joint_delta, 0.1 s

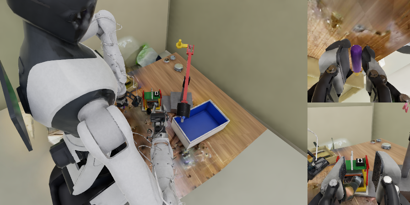R joints -80 -22 29 -108 -56 -3 -51, 298 -119 229, 55 80 24, 82 -57 0, 40. L joints -3 -69 44 -121 -7 43 -39, 182 114 54, -1 3 -100, -82 -57 -1, 15. Camera -6 -477 919, 35 47 -81, 80 -60 0

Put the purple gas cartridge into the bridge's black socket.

R500500500500500500500502 L466564455441485552528485
